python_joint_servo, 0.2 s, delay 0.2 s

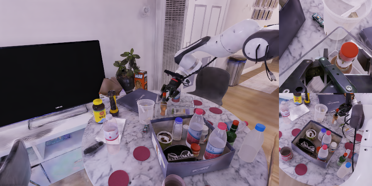R joints -13 58 -8 -69 58 109 56, 737 -69 139, 15 71 -68, 97 -23 -2, 56. Camera 280 617 600, 63 -63 -46, -71 -70 -2
arm.servo_j([-0.231, 1.016, -0.145, -1.207, 1.008, 1.895, 0.969])
arm.gripper.move(0.056)

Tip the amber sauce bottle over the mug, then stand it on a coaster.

arm.servo_j([-0.218, 1.011, -0.151, -1.216, 0.995, 1.921, 0.961])
arm.gripper.move(0.052)
